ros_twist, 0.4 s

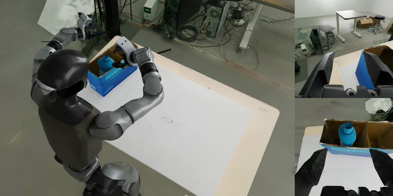R 335 55 234, 6 78 -62, 99 -10 -2, 73. L 468 249 225, 89 -41 -22, -42 -91 1, 51. Camera -276 -453 1083, 49 29 -82, 52 -85 0

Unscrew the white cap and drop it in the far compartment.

right_twist: {linear: {x: -0.002, y: 0.002, z: -0.001}, angular: {x: 0.00, y: 0.00, z: 0.00}}
right_gripper: {position: 0.074}
left_twist: {linear: {x: 0.000, y: 0.000, z: 0.000}, angular: {x: 0.00, y: 0.00, z: 0.00}}
left_gripper: {position: 0.051}
